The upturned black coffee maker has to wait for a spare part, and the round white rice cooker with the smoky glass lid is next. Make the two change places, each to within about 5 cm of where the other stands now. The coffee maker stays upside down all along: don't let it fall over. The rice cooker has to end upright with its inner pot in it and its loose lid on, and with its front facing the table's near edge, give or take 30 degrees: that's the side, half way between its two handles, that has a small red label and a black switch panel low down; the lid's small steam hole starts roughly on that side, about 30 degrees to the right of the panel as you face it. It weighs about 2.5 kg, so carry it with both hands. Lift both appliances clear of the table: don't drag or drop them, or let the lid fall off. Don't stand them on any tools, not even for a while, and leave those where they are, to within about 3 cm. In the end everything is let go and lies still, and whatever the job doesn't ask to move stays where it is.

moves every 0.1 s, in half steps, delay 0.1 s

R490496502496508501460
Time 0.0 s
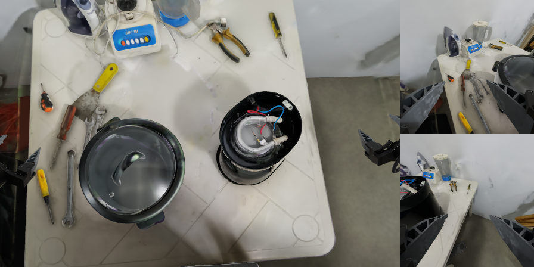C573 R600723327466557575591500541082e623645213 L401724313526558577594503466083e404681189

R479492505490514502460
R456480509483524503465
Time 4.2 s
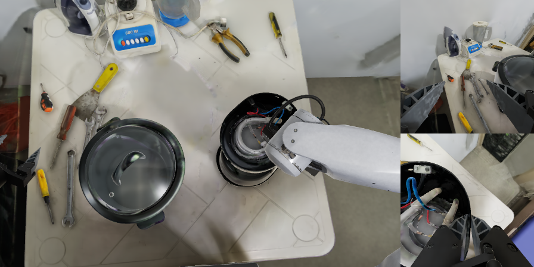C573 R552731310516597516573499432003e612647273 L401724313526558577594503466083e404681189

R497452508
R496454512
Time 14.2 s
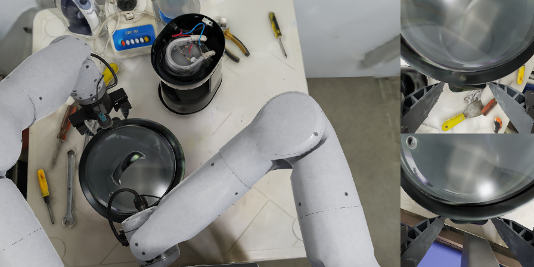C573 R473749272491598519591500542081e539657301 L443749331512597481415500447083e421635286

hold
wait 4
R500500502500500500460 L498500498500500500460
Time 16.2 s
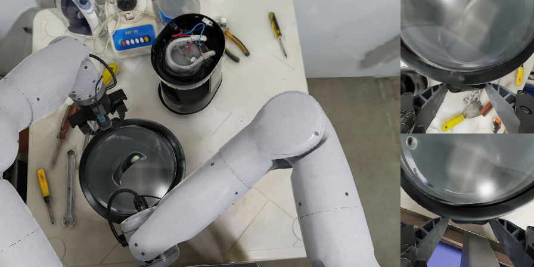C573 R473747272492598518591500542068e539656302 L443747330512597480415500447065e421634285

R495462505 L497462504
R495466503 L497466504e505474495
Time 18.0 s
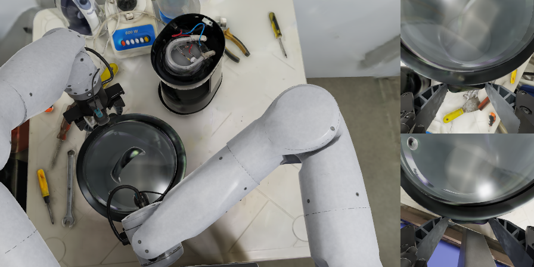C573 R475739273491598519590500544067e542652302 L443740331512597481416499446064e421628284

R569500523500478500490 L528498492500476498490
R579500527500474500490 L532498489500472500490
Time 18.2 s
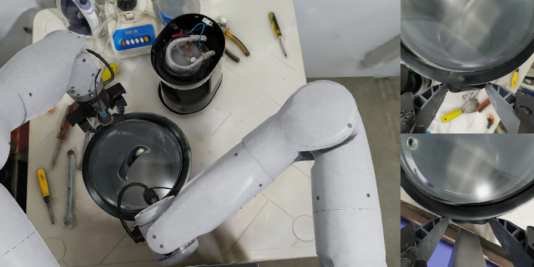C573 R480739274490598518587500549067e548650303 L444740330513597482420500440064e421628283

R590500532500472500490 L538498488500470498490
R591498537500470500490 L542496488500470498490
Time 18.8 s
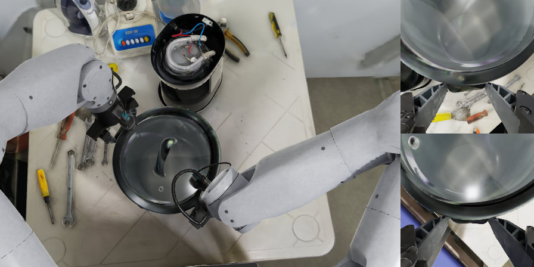C573 R508740285484598513564500577067e584638296 L455741326518598487446499416064e420625282

R594496547498474500490 L563494488500472498490
R596498549498476500490 L567494488500472498490
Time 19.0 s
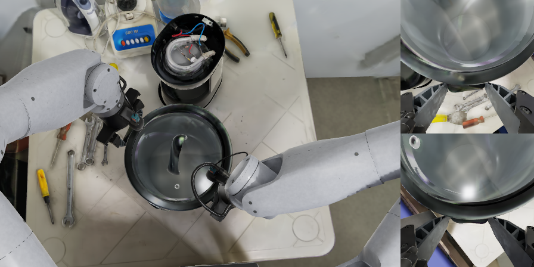C573 R517739290483598512554499584067e595636289 L460741324519598489455499411064e420624282

R595498551500476500490 L571494489503472496490
R593498551498478500490 L575494489503472496490
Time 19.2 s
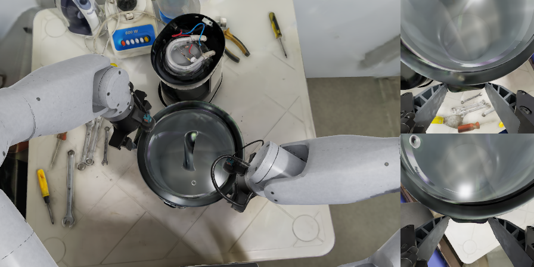C573 R526739295482598510544499590067e604635281 L465741323520598491465499406064e421624282

R591498551498480502490e540476439 L577494490500474498490
R591498555498478502490e523468455 L580496492500474498490
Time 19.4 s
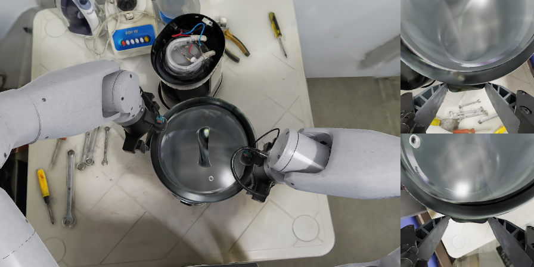C573 R533739299482598508537499593067e609635275 L470741322521598494473500404064e422624282

R590494559500478500490 L582496495500476498490
R588494558500480500490 L582496497500476498490
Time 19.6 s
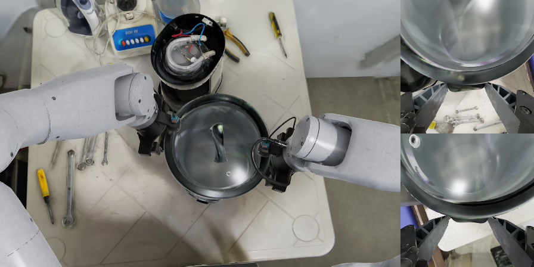C573 R544739306480598505526500597067e612632269 L479740321521598496485499401064e425624284

R583498553500482500490 L582498497500478498490
R579500553500482498490 L580500496501480496490
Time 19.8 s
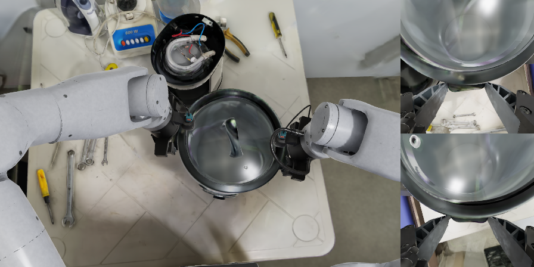C573 R553739311479598504518500598066e613630267 L486740321521598498494500400064e428625286

R566508545498484498490 L571506499501484496490
R555514537498488498490 L561514497498486498490
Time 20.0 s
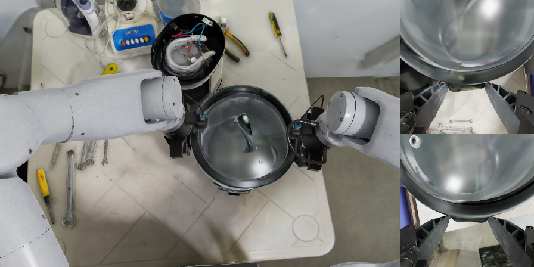C573 R560739316479598503510499599066e612629267 L493741321522598501502500400064e430627288

R539522522498492500490 L547520495498492498490
R528528513498494500490 L537522494498494498490
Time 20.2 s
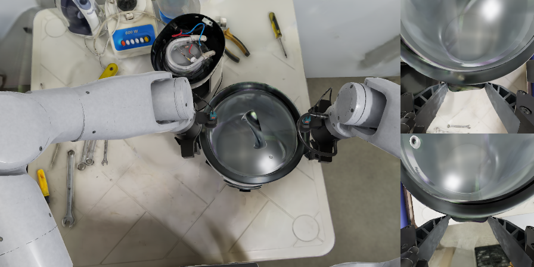C573 R565741320480598502506499600066e611629269 L498742322522598502507500400064e433630290

R513528506 L523524494
R506528501 L515524494e527502508
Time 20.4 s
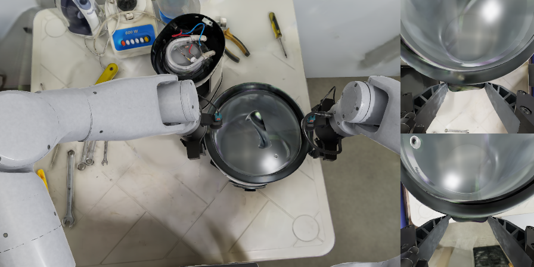C573 R568744321479598501504499600066e611630270 L500745322522597502509500400064e435632291

R500520500 L509516495e527492506
R496512499 L505508497
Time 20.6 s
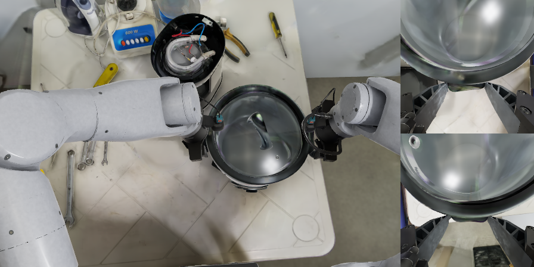C573 R568746321480598501504500600066e610630271 L501747321523597502509500400064e436632292

R496508501 L504504499
R496510499 L506504499
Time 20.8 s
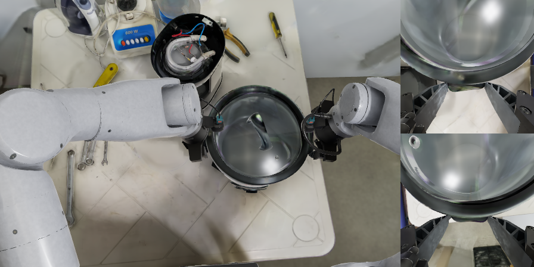C573 R568746321480598500503500600066e610631272 L501748321522597502509500400064e438632292

R498510500 L506504499e516492502
R498510500 L506504499e516492502
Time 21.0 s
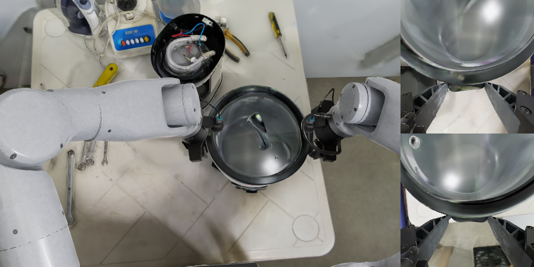C573 R568746321480598500503500600066e610631272 L501748321522597502509499400064e438631292

R498510500 L506502499
R498510500 L506502499
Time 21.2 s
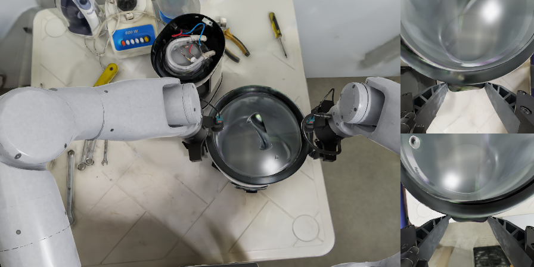C573 R568746321480598500503500600066e610631272 L501748321522597501509499400064e439630292

R498510500 L506504499
R498510500 L506504499
R498510500 L506502499
R498510500 L506502499
R498510500 L506504499
R498510500 L506504499
R498510500 L506502499
R498510500 L506502499
R498510500 L506504499
R498506500500502500517 L504502499500500500519
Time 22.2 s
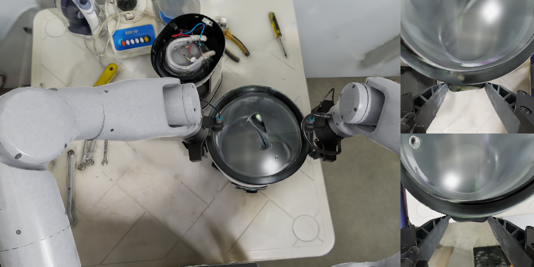C573 R568746321480598500503500600066e610631272 L501748321522597501509499400064e439630292

R500502500500502500517 L500502500500500500519
R500500498500502500514 L498500500500500500516
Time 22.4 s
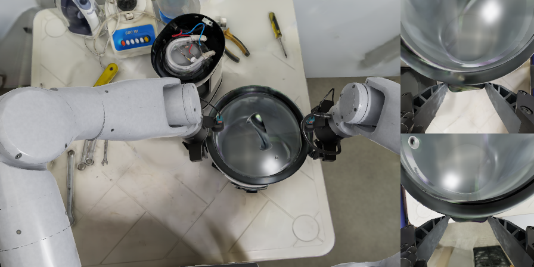C573 R568746322480598501504499600073e610631272 L501748321523597501509499400073e440630292

R505502491 L494500499
R510496489 L490494498e507480495
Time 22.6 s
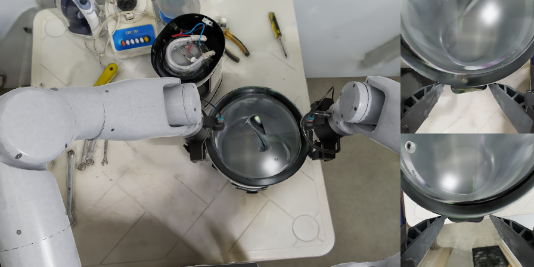C573 R568746323479598502504498600081e610630272 L502748321523597502509500400082e440630292

R514488488 L486488496e505474493
R520474491496504499500 L474474496
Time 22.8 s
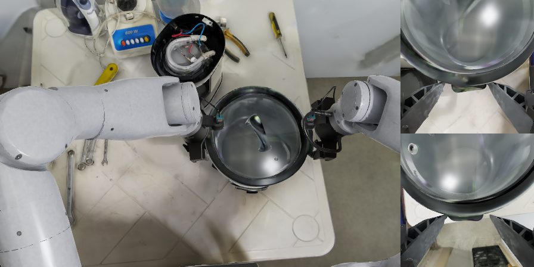C573 R568744323479598503504498600082e611630271 L501746322524597502509500400082e440628291

R523462494496508499500 L466466495
R517448509496522499500 L445460500500498498500
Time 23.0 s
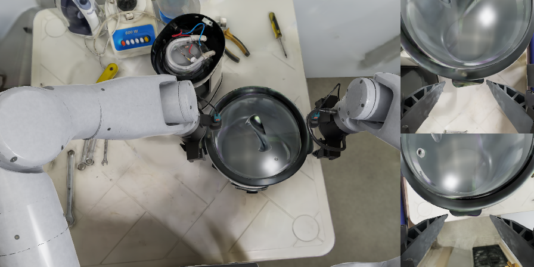C573 R570741323479598502505499600082e612629269 L499743321523597501508500400082e439625290

R509442520498532500500 L431458501
R492438535498546500500 L413464503501496496500
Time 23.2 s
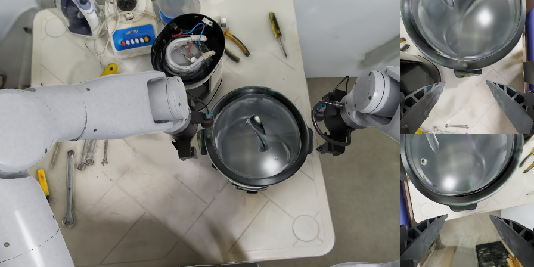C573 R571735325479598504514499599082e613627266 L494739321525597502508500400082e434621287

R481438546498556500500 L404470503501496494500
R469444554498558500500 L394476504501494494500
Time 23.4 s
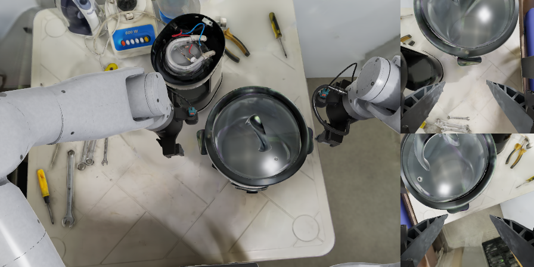C573 R570728330480598508533499595082e613626265 L486735322527596502508500400082e428618283

R461450555498562500500 L394474506501494494500
R448466550496562499500 L392476503499494494500
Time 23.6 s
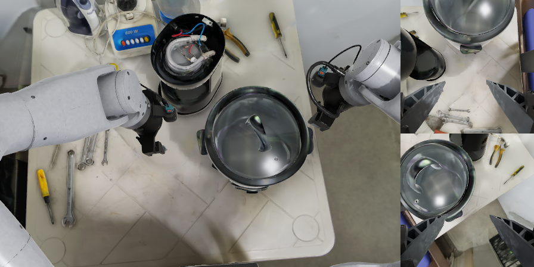C573 R566721337482597513554498584082e612625266 L476732322529596503509501400082e421616277

R438478549496560499500 L394476504499494494500e430506442
R426490547494558499500e433470568 L392476507501494494500e432512441
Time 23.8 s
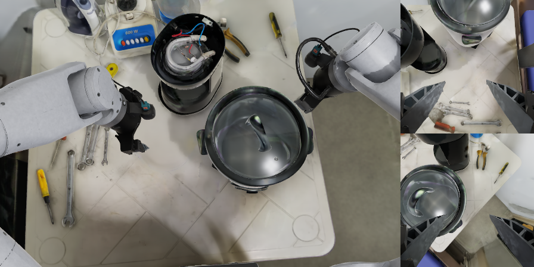C573 R560716344485597518572498569082e609625270 L465729322532595503509500400082e414615272

R417496550494560499500e399444575 L396476508502494490500
R412496555495566495500e374436579 L394476508501494492500
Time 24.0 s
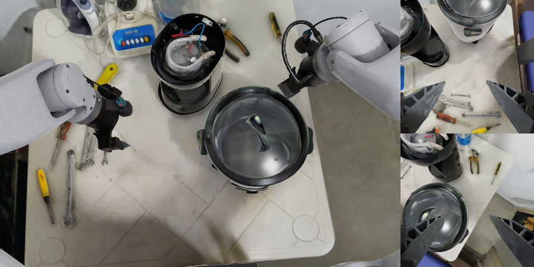C573 R553714349486597520584501555082e604623276 L455726323535594503510500400082e408616266

R408494560495572493500e360446577 L392476507501492494500
R401502553495576493500e357468575 L394476508501492494500
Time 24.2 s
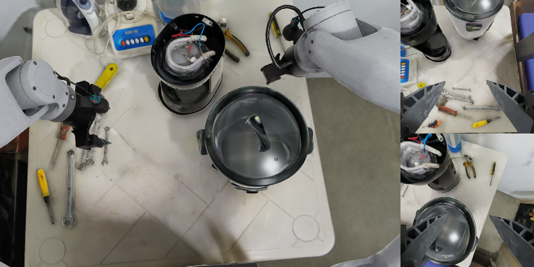C573 R546712355489597522593502536082e594618282 L445723323538593504511500401082e404617261

R396514544495574493500e395532575 L394478508501494492500
R392526532495570495500e445622580 L392478507501494492500
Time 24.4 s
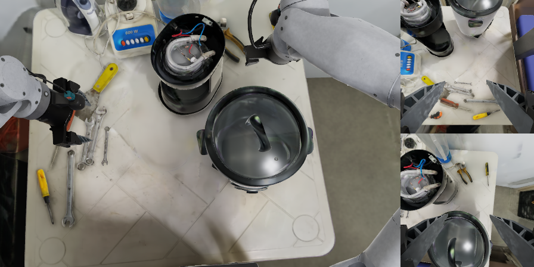C573 R537710361497597525599500511082e584618288 L435720324540591505512500401082e400618257

R390542515493566503500 L390478507499492494500
R403554501491562509500e436630557 L402480505499494494500
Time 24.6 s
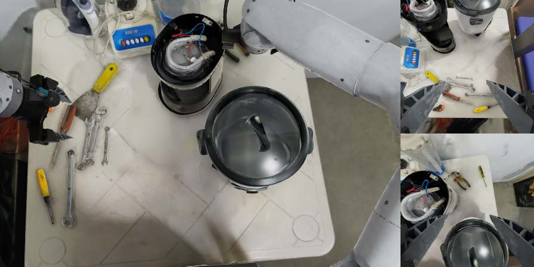C573 R530709366504596527600497493082e579623294 L427718325543590506512500401082e398620255

R407552498489550504500e415592539 L414486505501494494500e481528489
R432540497493534503500 L437494502501494496500e485524492
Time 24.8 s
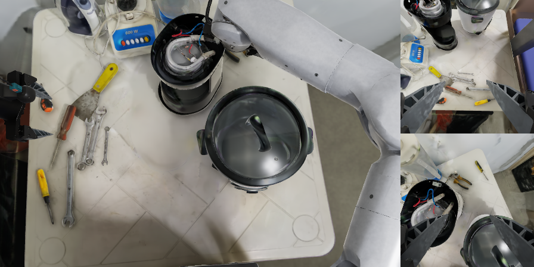C573 R519713368509597523593500464082e572638300 L415715325545589506513500401082e396622253

R448530498496520501500 L457496501
R476520496496508499500 L480500499
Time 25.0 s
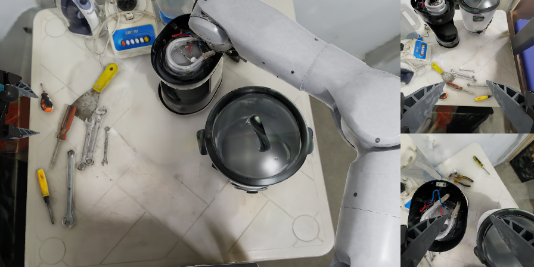C573 R513715368510597521588501453082e565642302 L410714326546588507515501401082e395624252

R489516492e490522502 L492504499
R497514491e500520502 L498504498
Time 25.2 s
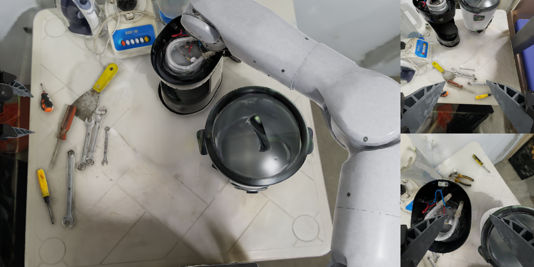C573 R511716369511597521587501451082e562643303 L408713326546588508515501401082e395625252

R498518490 L498504498
R499514492 L500504498
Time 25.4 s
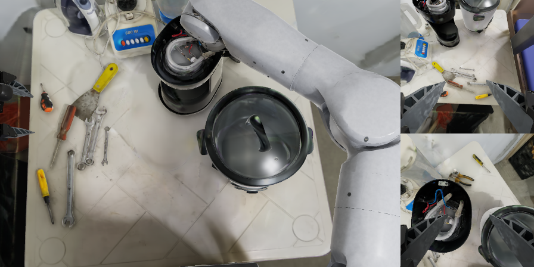C573 R511716368511597521587501451082e562644303 L408713326546588508515501401082e395625252

R501514494 L500504498
R499510496 L500504500
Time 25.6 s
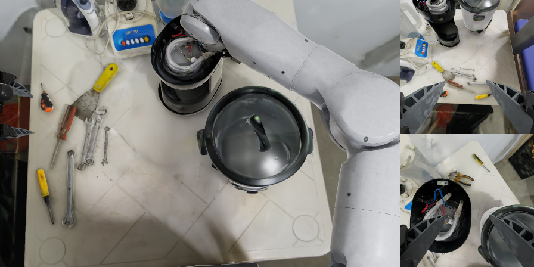C573 R511716368511597520587501451082e562645303 L408713326546588508515501401082e395625252

R499506496
hold
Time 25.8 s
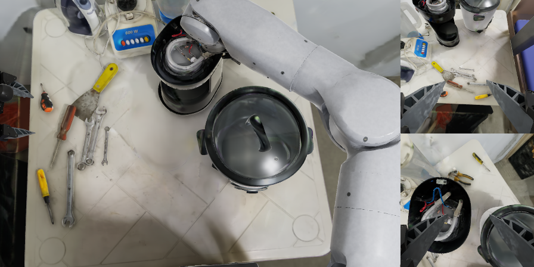C573 R511717368511597520587500451082e562645303 L408714326546588507515500401082e395625252

hold
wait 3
R502504500500500500460
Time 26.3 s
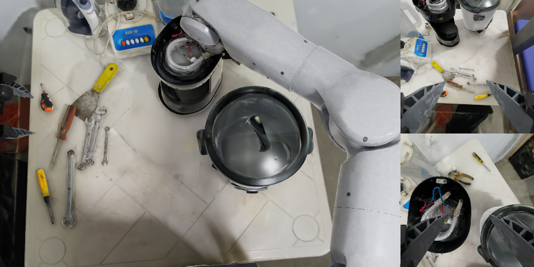C573 R511717368511597520587500451082e562645303 L408714326546588507516500401082e395625252

R502508500500500500460
R502514500500498500465
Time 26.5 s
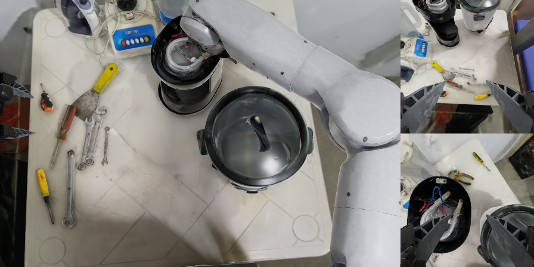C573 R511718367511597520587500451059e562645303 L408714326546588507516500401082e395625252

R504516499500498500484e508532499
R506518499500498500494e510536500
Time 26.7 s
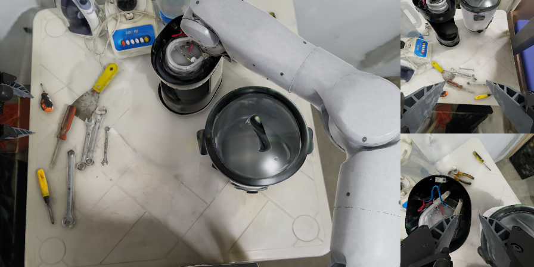C573 R511719368511597520588500452037e563647303 L408714326546588507516500401082e395625252

R501522494498498502500
R502520498
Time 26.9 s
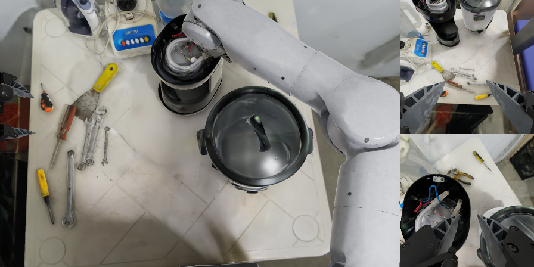C573 R511721367511597520588500453034e564650303 L408714326546588507516500401082e395625252

R502518500500496500500
R504524501
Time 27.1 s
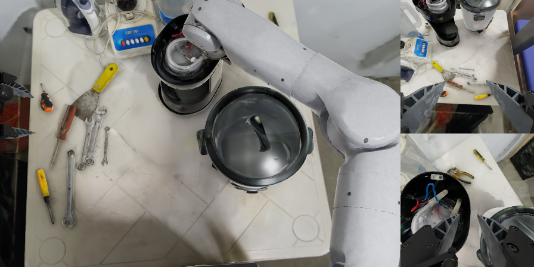C573 R511723367510597520589500454034e564651303 L408714326546588507516500401082e395625252

R506530501e504526499
R504534501e502530498
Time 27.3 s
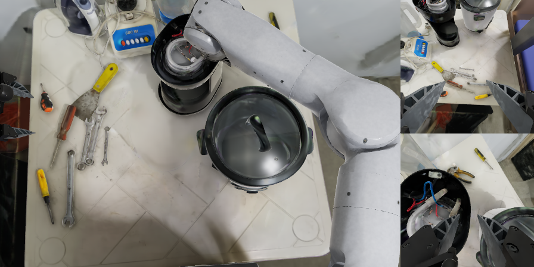C573 R512725367510597520589500455034e564652303 L408714326546588507516500401082e395625252

R502536498
R502528500
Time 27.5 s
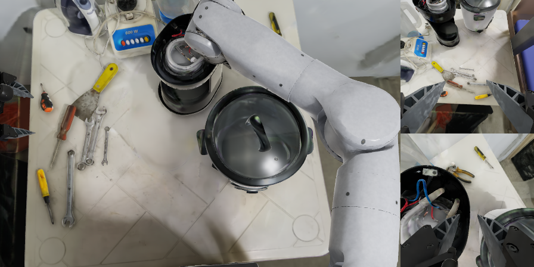C573 R512729367510597520589500455034e564655302 L408714326546588507516500401082e395625252

R500520500
R500510500
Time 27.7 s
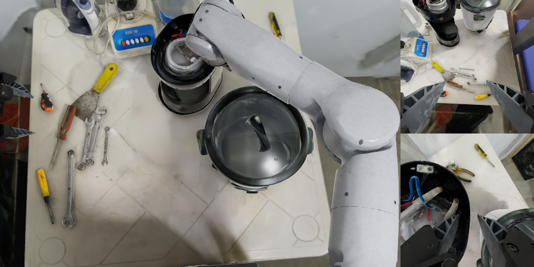C573 R512731367510598520589500455034e564657302 L408714326546588507516500401082e395625252

R500504502
hold
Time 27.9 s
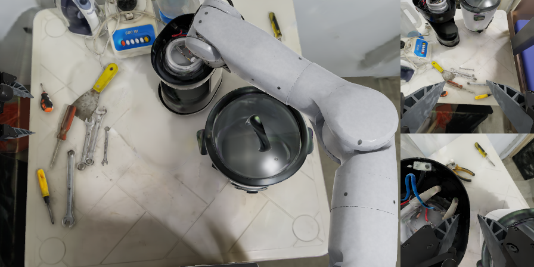C573 R512732367510598519589500455034e563657302 L408714326546588507516500401082e395625252

hold
hold
